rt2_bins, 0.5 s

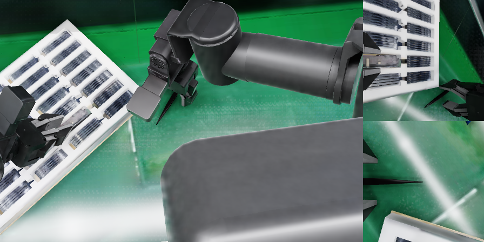R 433 36 15, 0 0 -100, 59 81 0, 51. L 372 267 49, 45 -57 -69, -78 -63 0, 20. Camera 45 66 881, 35 -4 -94, -11 -99 0

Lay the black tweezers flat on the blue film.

0 128 128 128 128 128 128 255 128 128 140 128 128 128 160
